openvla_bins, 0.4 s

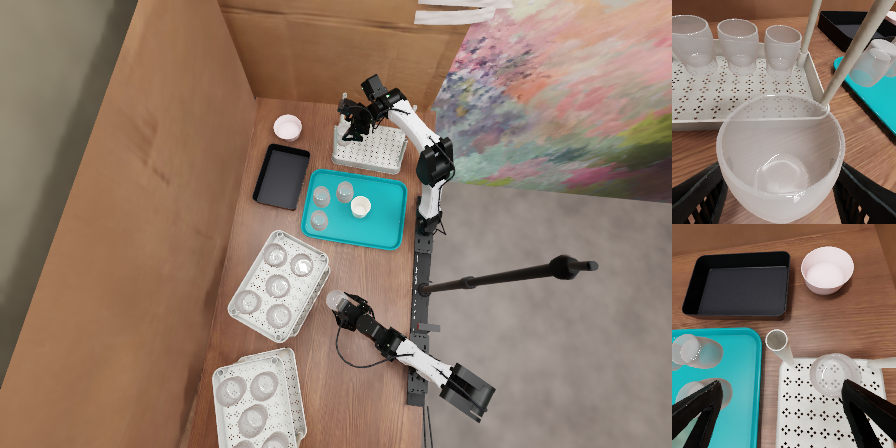R 39 -351 1223, -65 21 73, 14 -91 39, 82. L 18 278 1163, -65 -39 65, 57 -82 8, 70. Camera 1310, 0 -27 -96

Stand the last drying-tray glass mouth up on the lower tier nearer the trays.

131 111 149 135 139 119 231 123 129 129 118 114 135 146
